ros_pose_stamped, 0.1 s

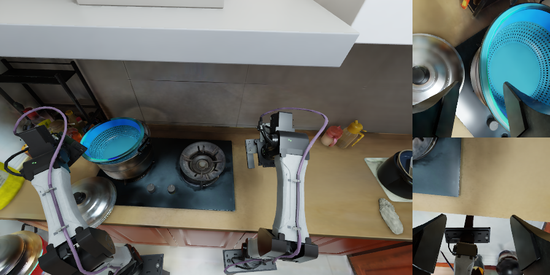R 268 -277 303, 47 -2 -88, 0 -100 2, 87. L 344 443 309, 68 44 -59, 69 -65 31, 58. Camera -75 -40 873, 65 -4 -76, -6 -100 1
right_pose: {position: {x: 0.2679, y: -0.2766, z: 0.3033}, orientation: {x: 0.970, y: 0.003, z: 0.242, w: 0.011}}
right_gripper: {position: 0.0870}
left_pose: {position: {x: 0.3436, y: 0.4431, z: 0.3092}, orientation: {x: -0.788, y: -0.416, z: -0.451, w: 0.042}}
left_gripper: {position: 0.0577}

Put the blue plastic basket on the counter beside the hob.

right_pose: {position: {x: 0.2678, y: -0.2766, z: 0.3033}, orientation: {x: 0.970, y: 0.003, z: 0.242, w: 0.011}}
left_pose: {position: {x: 0.3416, y: 0.4415, z: 0.3062}, orientation: {x: -0.792, y: -0.414, z: -0.447, w: 0.041}}
left_gripper: {position: 0.0573}
